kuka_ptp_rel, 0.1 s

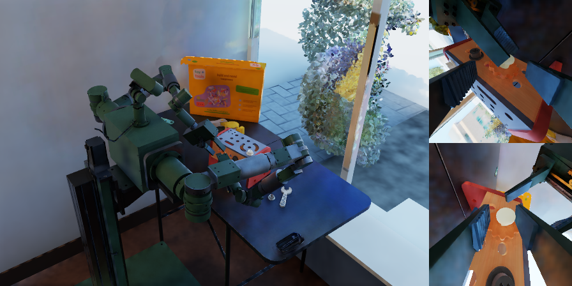R joints -2 83 -55 -107 116 -59 -130, 372 12 106, 34 94 -6, -16 12 98, 35. L joints -6 76 -3 -124 122 -75 -141, 375 36 141, 48 -47 -74, -25 73 -63, 68. Camera -584 -1270 1287, 48 67 -56, 81 -59 0

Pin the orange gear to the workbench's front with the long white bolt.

R: PTP_REL {A1 0.44, A2 -1.14, A3 -0.89, A4 -1.90, A5 -0.64, A6 -0.90, A7 -0.55}
R: GRIP(34.2)
